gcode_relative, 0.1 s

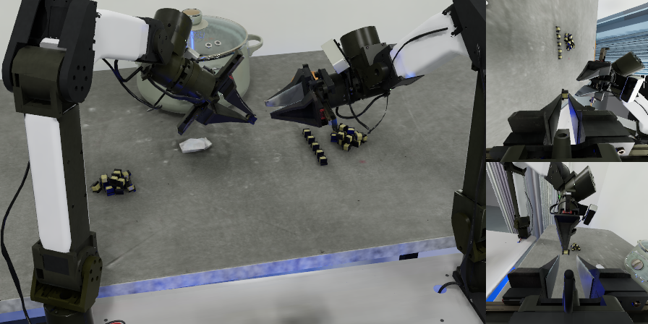R 304 -50 166, 0 98 -22, 100 2 9, 32. L 297 0 162, 3 -79 -62, -3 -62 78, 12. Camera -756 208 748, 83 -16 -53, -19 -98 0

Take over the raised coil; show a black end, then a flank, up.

T1 G91 G1 X-0.4 Y-1.9 Z0.4 A0.5 B-3.8 C-0.2 S32.8
T2 G91 G1 X0.0 Y-0.2 Z-0.5 A-2.9 B-3.0 C-1.0 S0.0
